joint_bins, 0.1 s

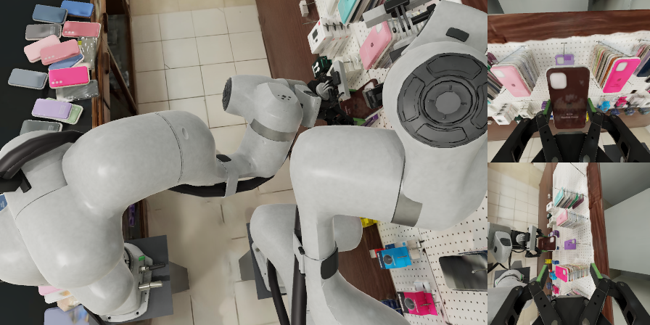R joints -9 -73 1 -126 -24 91 -26, 179 -388 961, 48 -50 -72, 2 -81 58, 91. L joints -50 3 -17 -117 -110 156 123, 260 -420 698, -2 -95 -32, -100 2 0, 75. Camera -83 -30 1423, 31 -12 -94, -15 -99 8

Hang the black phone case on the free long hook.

128 128 128 128 128 128 128 255 127 132 128 133 129 130 127 98
